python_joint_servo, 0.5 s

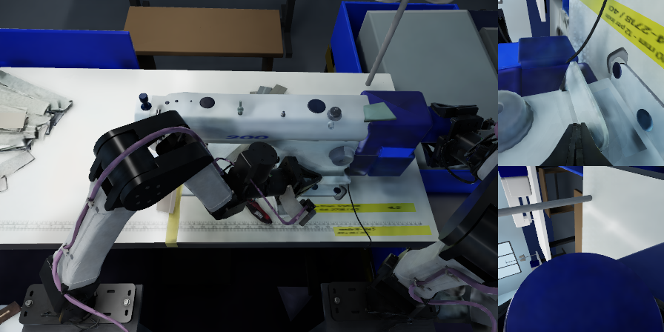R joints -42 81 38 1 -48 61, 334 -419 163, 87 22 -45, -46 -1 -89, 77. L joints -56 129 54 57 17 95, 259 -183 62, 27 -91 -30, -9 28 -96, 0. Camera -134 -1 758, 52 -4 -85, -2 -100 4
right.servo_j([-0.739, 1.421, 0.667, 0.014, -0.842, 1.073])
right.gripper.move(0.077)
left.servo_j([-0.974, 2.257, 0.947, 0.992, 0.291, 1.661])
left.gripper.move(0.000)

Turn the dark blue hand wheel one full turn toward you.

right.servo_j([-0.810, 1.675, 0.359, 1.143, -1.029, 1.474])
right.gripper.move(0.066)
left.servo_j([-0.976, 2.252, 0.946, 0.957, 0.290, 1.659])
